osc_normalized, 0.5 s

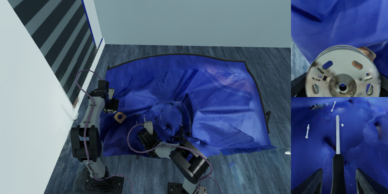R 314 19 43, 73 16 -67, 23 -97 2, 39. L 410 266 163, 35 0 -94, -1 -100 0, 77. Camera -80 13 1011, 57 4 -82, 10 -100 2

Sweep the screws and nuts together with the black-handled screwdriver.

[0.024, 0.008, -0.088, -0.004, -0.001, -0.004, 0.13, 0.000, 0.000, 0.000, 0.000, 0.000, 0.000, 0.19]
